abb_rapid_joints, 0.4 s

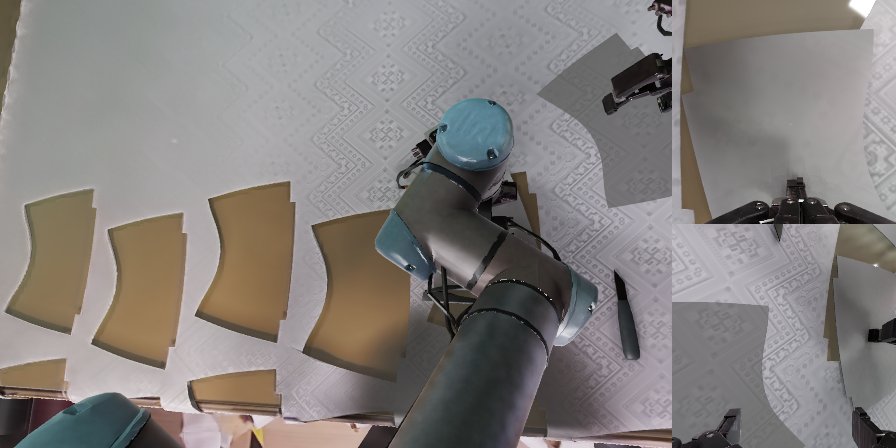R joints 90 -58 83 -110 -66 -10, 660 -89 127, -7 40 -91, -15 90 41, 87. L joints 57 -63 108 -136 -93 -32, 552 118 17, 1 -5 -100, 0 100 -5, 0. Camera 359 172 806, 20 21 -96, 4 -98 -21
T_ROB_R: MoveAbsJ [90.1,-58.5,82.9,-109.6,-66.2,-10.0], vmax, fine, tool0;
T_ROB_R: g_MoveTo 86.9;
T_ROB_L: MoveAbsJ [57.1,-63.1,107.7,-136.0,-92.5,-32.3], vmax, fine, tool0;
T_ROB_L: g_MoveTo 0.1;

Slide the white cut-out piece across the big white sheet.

T_ROB_R: g_MoveTo 87.3;
T_ROB_L: MoveAbsJ [58.4,-63.6,108.9,-136.2,-92.4,-31.0], vmax, fine, tool0;
